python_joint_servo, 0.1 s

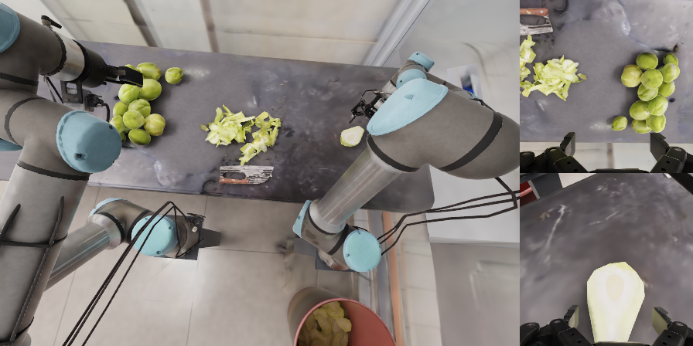R joints 61 -64 98 -96 -85 9, 496 -400 60, -35 30 -89, 64 77 1, 87. L joints 73 -126 112 -102 -81 -15, 372 378 424, 46 3 -89, -2 100 2, 88. Camera 5 6 896, 30 1 -95, 7 -100 2
right.servo_j([1.063, -1.119, 1.703, -1.682, -1.478, 0.162])
right.gripper.move(0.087)
left.servo_j([1.280, -2.199, 1.949, -1.778, -1.410, -0.265])
left.gripper.move(0.088)

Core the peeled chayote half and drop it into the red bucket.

right.servo_j([1.066, -1.103, 1.700, -1.684, -1.479, 0.179])
